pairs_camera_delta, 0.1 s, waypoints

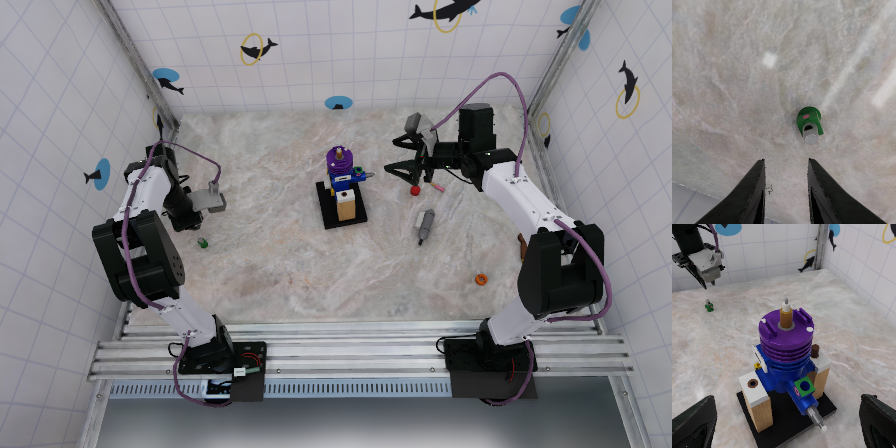R 128 -152 866, -88 -9 46, 32 -84 45, 75. L -361 -3 999, 2 41 91, 43 82 -38, 22. Camera 945, -4 -49 -87

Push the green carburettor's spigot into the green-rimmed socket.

R: position x=+0 y=+0 z=+0 rotation rx=+0.3 ry=-0.2 rz=+0.0 grip=-1 | L: position x=+0 y=+20 z=+5 rotation rx=-5.4 ry=+1.3 rz=+0.0 grip=-1
